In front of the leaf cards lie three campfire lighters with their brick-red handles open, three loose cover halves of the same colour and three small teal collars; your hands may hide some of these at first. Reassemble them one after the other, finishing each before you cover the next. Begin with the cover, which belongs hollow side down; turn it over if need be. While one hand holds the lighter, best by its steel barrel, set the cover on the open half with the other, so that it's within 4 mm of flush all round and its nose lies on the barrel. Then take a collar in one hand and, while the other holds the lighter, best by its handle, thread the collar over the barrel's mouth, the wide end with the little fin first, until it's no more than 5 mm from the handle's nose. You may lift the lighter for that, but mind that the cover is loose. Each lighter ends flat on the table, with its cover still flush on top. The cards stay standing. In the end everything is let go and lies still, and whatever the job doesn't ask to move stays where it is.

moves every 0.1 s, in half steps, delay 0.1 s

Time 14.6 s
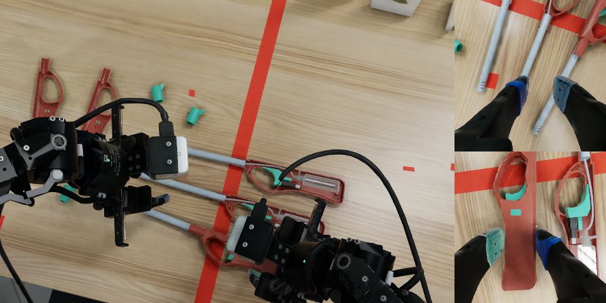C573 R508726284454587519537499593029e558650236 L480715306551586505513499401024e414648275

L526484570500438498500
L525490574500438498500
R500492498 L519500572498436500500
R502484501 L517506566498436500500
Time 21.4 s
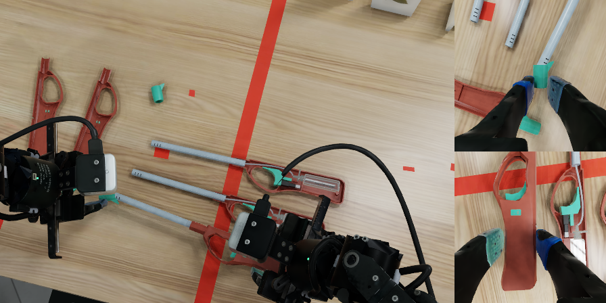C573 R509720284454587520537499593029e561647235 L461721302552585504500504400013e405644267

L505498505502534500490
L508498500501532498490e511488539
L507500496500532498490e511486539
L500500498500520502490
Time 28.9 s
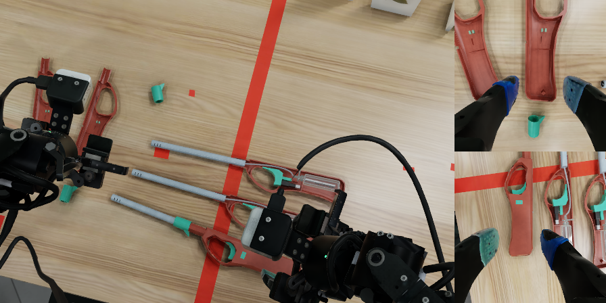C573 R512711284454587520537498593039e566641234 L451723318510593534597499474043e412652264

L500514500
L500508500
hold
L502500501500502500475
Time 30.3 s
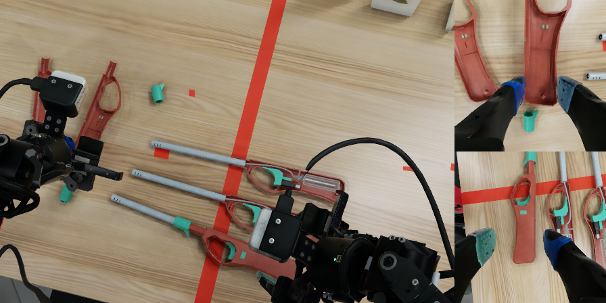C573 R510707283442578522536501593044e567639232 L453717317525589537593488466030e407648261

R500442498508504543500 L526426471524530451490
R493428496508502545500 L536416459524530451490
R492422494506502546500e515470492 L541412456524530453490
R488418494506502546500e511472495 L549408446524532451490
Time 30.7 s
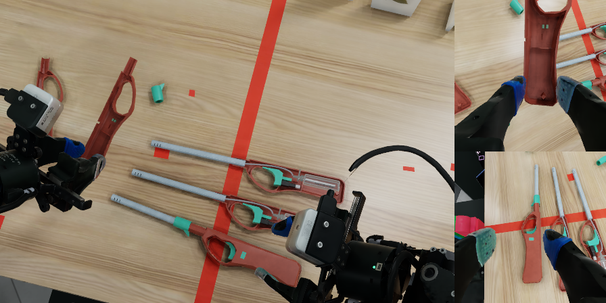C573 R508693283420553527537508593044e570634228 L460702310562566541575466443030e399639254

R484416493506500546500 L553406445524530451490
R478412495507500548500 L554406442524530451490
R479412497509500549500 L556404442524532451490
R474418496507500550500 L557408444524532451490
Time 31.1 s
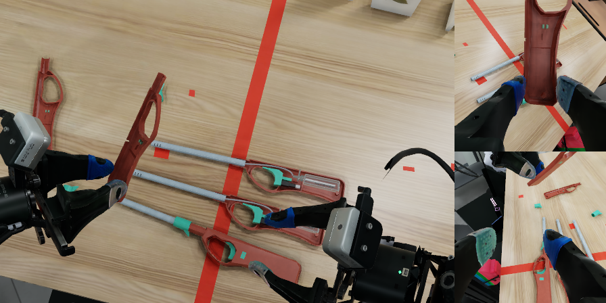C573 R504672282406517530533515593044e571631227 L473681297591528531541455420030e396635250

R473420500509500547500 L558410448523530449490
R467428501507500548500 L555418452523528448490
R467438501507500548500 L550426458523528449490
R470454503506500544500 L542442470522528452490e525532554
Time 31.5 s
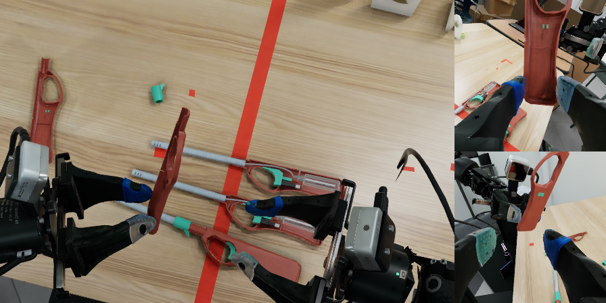C573 R499657282406483531528520594044e570634228 L484665286599490511506461408030e399640251

R474468504507502537500e483534523 L538452477522528452490
R481482505504502526500e487524522 L525472486520524463490
R482492502502498518500 L519482494516518470490
R489494505503500512500 L510492500510512483490
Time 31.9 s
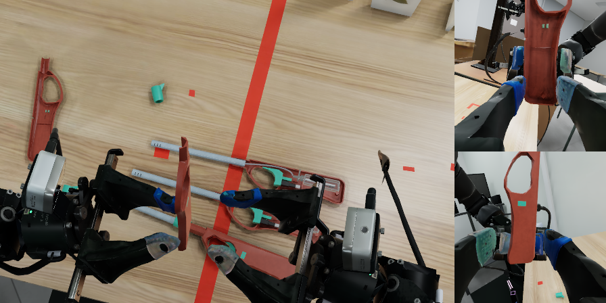C573 R495652283412464531524522595044e567639231 L489658281593464492482474405030e404645260

R490498502502500508500 L505496503506506490490
R496500501
Le501496514
R498504499 Le499494513
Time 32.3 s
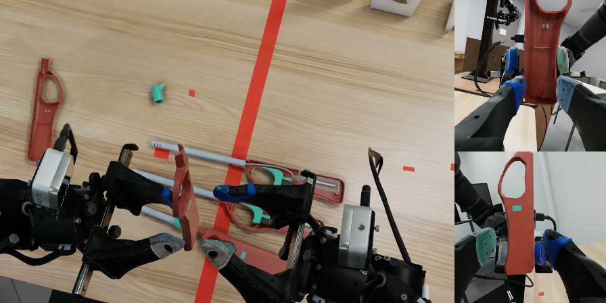C573 R494651284414459530523522595044e566641232 L490657281590458486475478406030e406647264

R498504499
R498504499 L497498505
hold
hold
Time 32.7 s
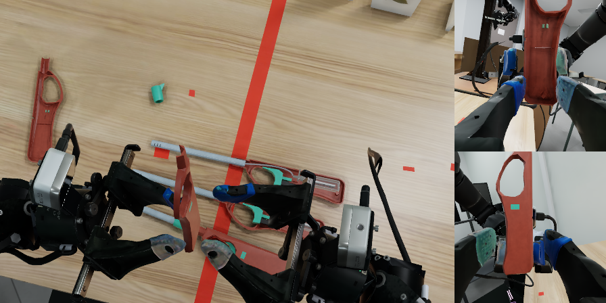C573 R494651284414459530523522595044e566641232 L490657281590458486476479405030e407646265

hold
hold
hold
R490492502502500500500
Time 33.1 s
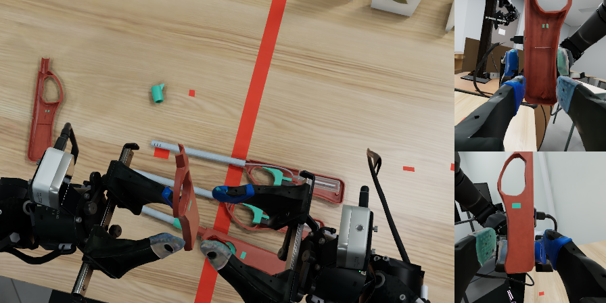C573 R494651284414459530523522595044e565642232 L490657281590458487476479405030e406646265

R479484507504500499500
R477480507
R483482506 Le499490521
R493490504 Le499490521
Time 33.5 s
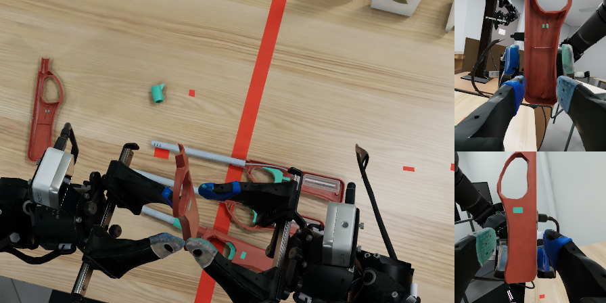C573 R490650284413460530523521595044e565642233 L490657281590458487477479405030e406646266

R497494503
R499496502502500501473
R500496502502500501473
R500496502502500500484
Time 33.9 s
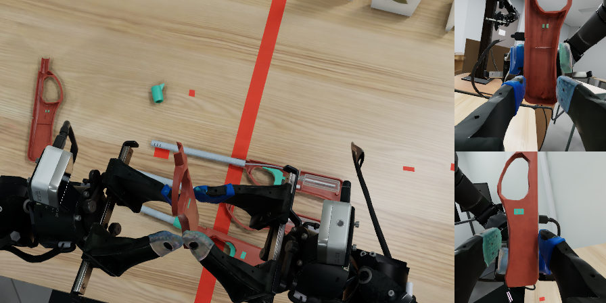C573 R490649284414459530523521595031e565643233 L490657282590458486476480405030e406645267

R500494502502500500489
R500496502502500500490
R500496500502500500489
L500502500498500500515
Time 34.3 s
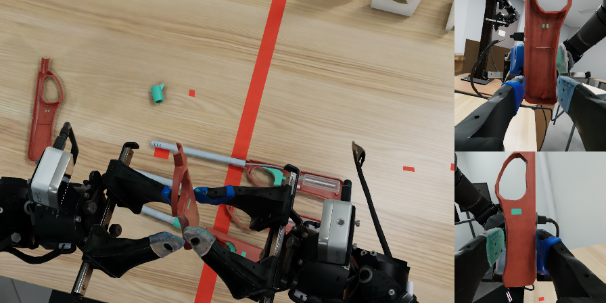C573 R490649285414459530523521595029e565643233 L490656281589457487476480405030e406645268

L500502500500500500515
L500502498500500500511
L500500500
hold
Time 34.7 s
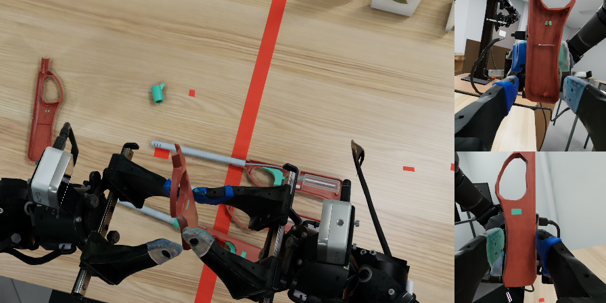C573 R490649284414459529523520595029e565643233 L490657281589457487476479405044e406644268

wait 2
L486508503504500507500
L471518507508502515500
R502504500498500490490 L468534514516504533500
R506508501495498481490 L477544518521506548500
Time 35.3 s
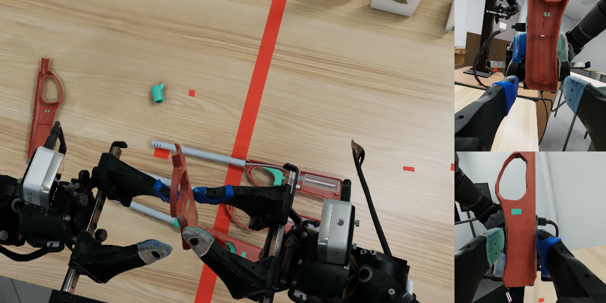C573 R490649284413460529523520595029e565642233 L487660282593466485477480405044e404642268

R517522502493496463490 L483560523525506554500
R521536503495496450490 L485572526527506553500
R532564505495496442490 L491590531527508555480
R538584506492496440490 L493598539527508555480
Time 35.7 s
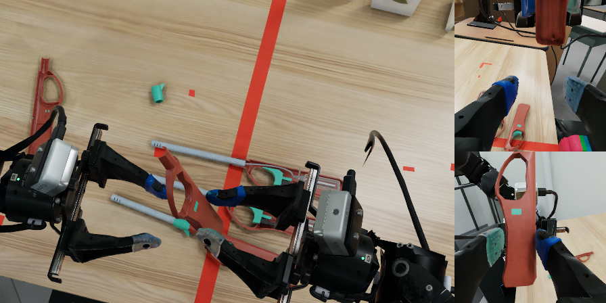C573 R493656285405488529527517595029e569635232 L484674286597506478479489403040e401637270

R545606510490496439490 L498604544527506553488
R550618513490496439490 L502604543524506552500
R551624515490496441490 L504606542525506554500
R547624516491496445490 L506604542525508554500
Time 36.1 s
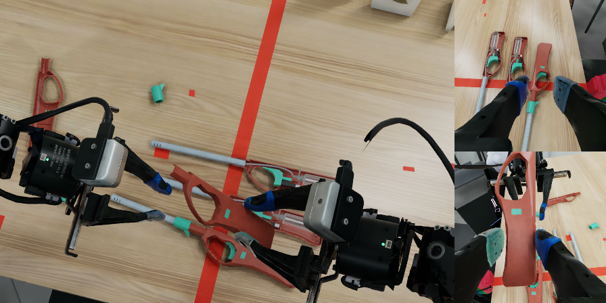C573 R503680288410536526531509595029e570633233 L483698295583552479477498403024e407640275

R543624517491496443490 L507592537524508552500
R543626517490496441490 L508580535523506548500
R535610519493496444490 L508556527519504537500
R529598518491498445490 L506538517515504527500
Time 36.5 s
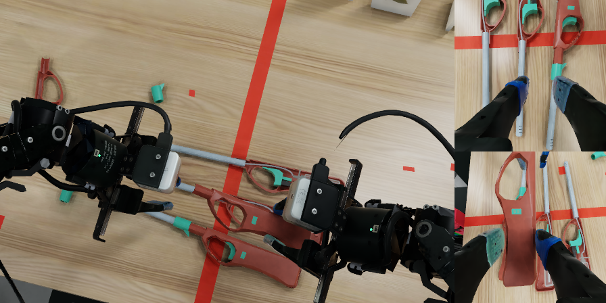C573 R511701291428566521531503595029e568637238 L484713301561578485472504404024e414645279

R517568512492498457490e474532522 L503522512510502518500
R508544508495498468490e477528516 L506512507507500511500
R504526507498500482490 L505504505
R500516502498498490490 L505500503
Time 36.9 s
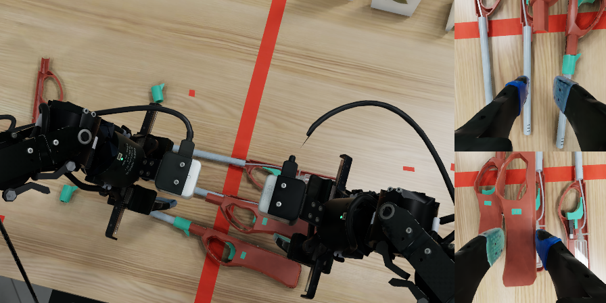C573 R514715294450585517529498596029e564642243 L484718302551585489470506405024e418647281

R502510500
R501506498
hold
hold
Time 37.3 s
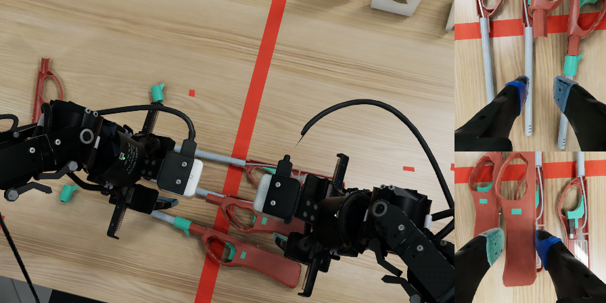C573 R515716294452586516529498596029e563643244 L484718303551585490470507405024e420647281

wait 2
R502508501 L503514505498502499500
R505516503 L505530511
R508524506500502498490 L503534514
R508528506 L500528510498500500500
R503522503 L500518508
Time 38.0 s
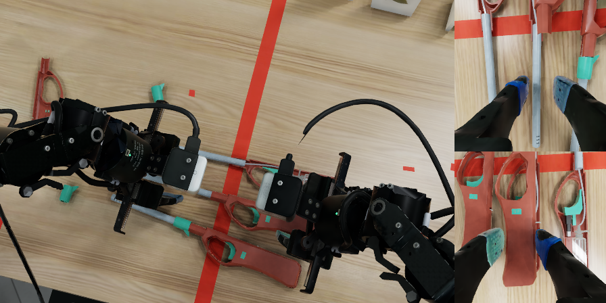C573 R516719295453587517530497595029e562644245 L485723305552585489470506405024e423649282

R503514503 L499514506
R500506500 L499508504
hold
L498502499500500500475
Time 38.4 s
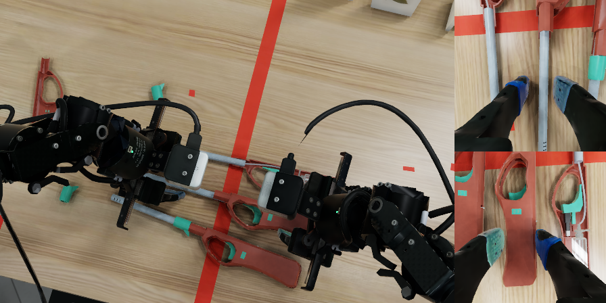C573 R517721296454587517531498595029e560645246 L486725307552585489471506405024e425649283

L497500497500500500475
L497500497498500500489
L500500498500500500492
L498500500500500500492
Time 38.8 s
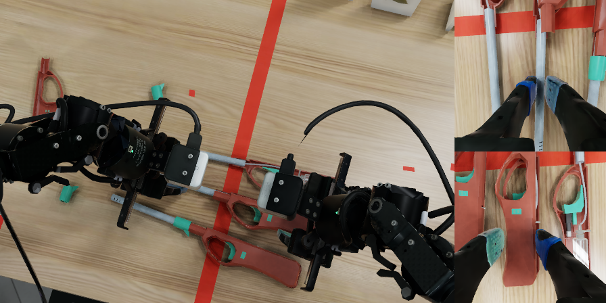C573 R517721296454587517530498595029e560645246 L486725307552585489470506405008e425649283

L500500500500500500492
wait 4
R501506504
R500510508
R501508506
R503506503
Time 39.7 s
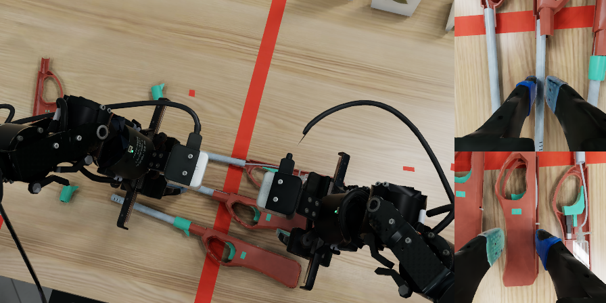C573 R516722297453587517530498595029e559646247 L486725307552585489470506405008e425649283

R503508503
R501506504
hold
hold
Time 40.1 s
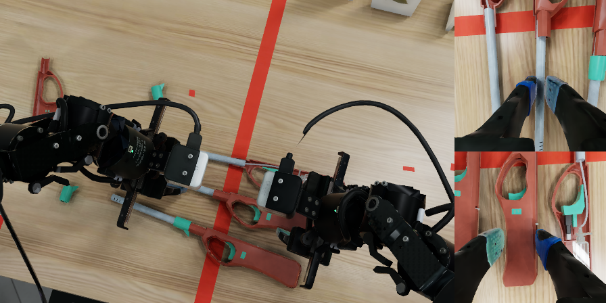C573 R517723297453587517530498595029e559646247 L486725307552585489470506405008e425649283

hold
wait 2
R500500500498500500514
R500500500498500500511
R500500502500502500507
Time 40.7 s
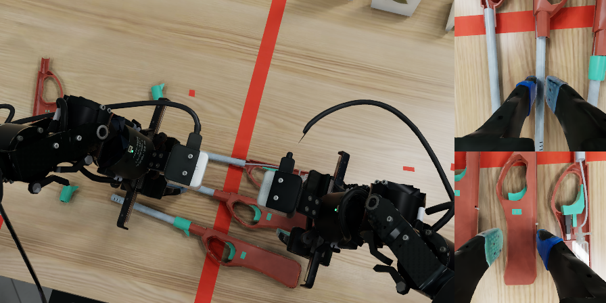C573 R517724297453587516530498595039e559646248 L486725307552585489470506405008e425649283

hold
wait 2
R502504500
R502510500498498500500
R502512500
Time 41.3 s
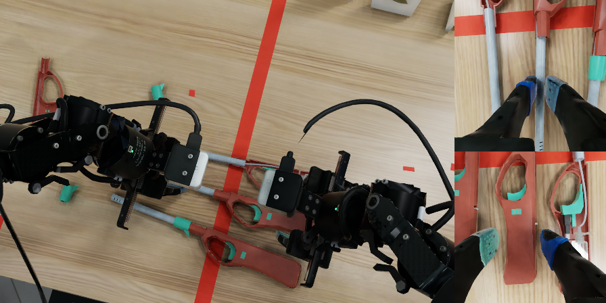C573 R517724297453587516530499595039e559646248 L486725307552585489470506405008e425649283

R500510500
R500504502
hold
R500500500500498500479
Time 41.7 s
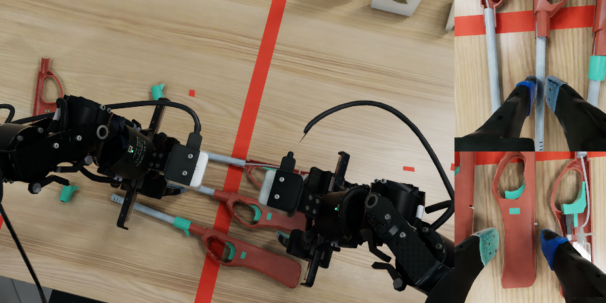C573 R517725297453587515530499595039e558647249 L486725307552585489470506405008e425649283

R500500500500498500479
R500500500500500500487
R500500500500500500489
R500500500500500500489
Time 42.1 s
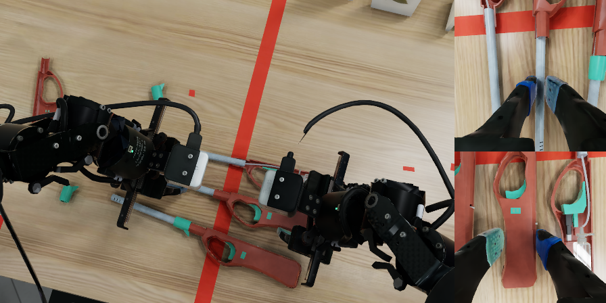C573 R517725297453587515530499596029e558647249 L486725307552585489470506405008e425649283

R500500500500500500489
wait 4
L500500500500500500517
L500500500500500500517
L500500500500500500513
hold
hold
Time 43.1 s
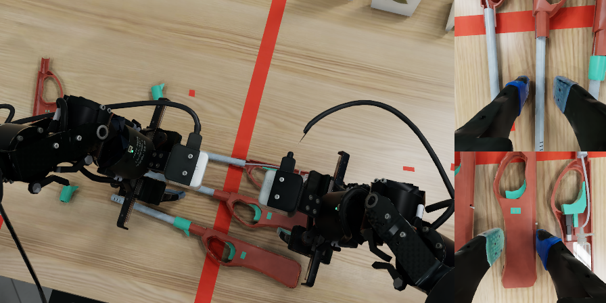C573 R517725297453587515530499596029e558647249 L486725307552585489470506405024e425649283

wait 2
L498492499498496500500
L493482497498492500500
L493476497500492500500
L493478497500492500500
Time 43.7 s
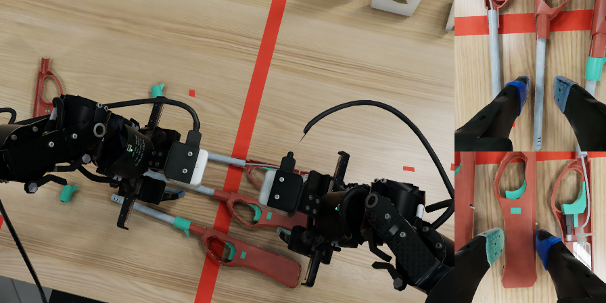C573 R517725297453587515530499596029e558647249 L485722306552585491474505404024e422649281

L487472497498470499500
L473468500498448499500
L453470492496440501500
L444470490496438501500
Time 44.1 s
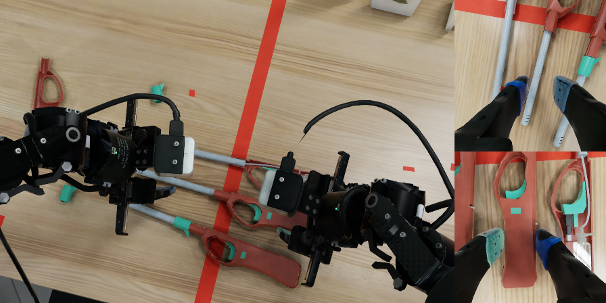C573 R517725297453587515530499596029e558647249 L480717307553585506505504400024e414646276

L430474492498438500500
L424478489498438499500
L417488488496438499500
L417492488496438501500
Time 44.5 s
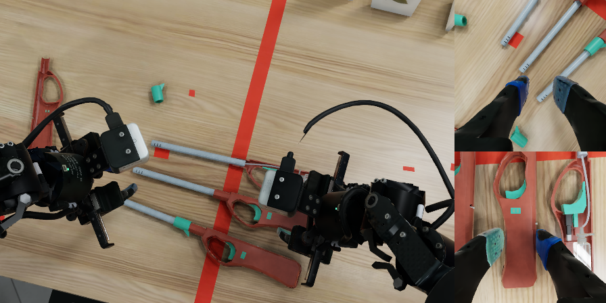C573 R517725297453587515530499596029e558647249 L465713306546585527548502413024e403641266

R500492500 L420500490496438501500
R502484500 L426506490496438501500
R502476500 L439516492496440501500
R505474503 L453520492496442501500e502516463
